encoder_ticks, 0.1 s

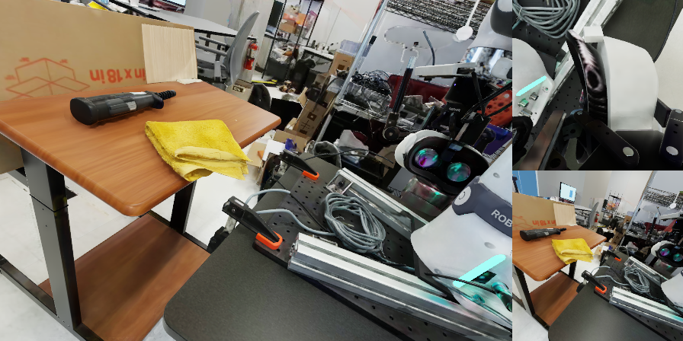R joints -46 -34 -34 -174 -28 131 106, 70 -225 115, -7 17 -98, 35 -92 -18, 80. Camera 235 439 253, 27 -82 -51, -83 -46 30
1525,1663,1666,68,1734,3533,3259,80

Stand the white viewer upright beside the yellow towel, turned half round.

1574,1543,1712,96,1761,3402,3198,40
